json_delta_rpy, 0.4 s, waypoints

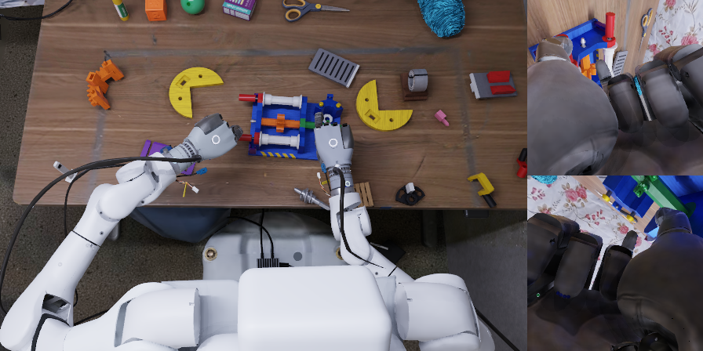R 478 -108 93, 65 -10 -76, -74 13 -65, 31, tips -58 -148 230, -56 -186 229, -25 -142 130, -7 -151 124, 12 -154 121. L 442 141 144, 60 2 -80, 54 -75 39, 35, tips -55 143 227, -55 187 228, -20 146 129, -1 148 123, 18 153 118. Camera -14 54 1279, 29 -1 -96, -2 -100 0

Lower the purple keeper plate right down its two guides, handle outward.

{"right": {"position": {"x": 0.2, "y": 0.0, "z": 0.1}, "grip": 0.35, "thumb": {"thumb_x": 0.1, "thumb_y": -0.2, "thumb_z": -0.1}, "index": {"index_x": 0.1, "index_y": 0.3, "index_z": -0.1}}, "left": {"position": {"x": -33.9, "y": 74.7, "z": -22.3}, "rotation": {"roll": 13.4, "pitch": -13.1, "yaw": -17.4}, "grip": 0.39, "thumb": {"thumb_x": 0.1, "thumb_y": 0.3, "thumb_z": -0.1}, "index": {"index_x": 0.2, "index_y": -0.5, "index_z": -0.1}}}
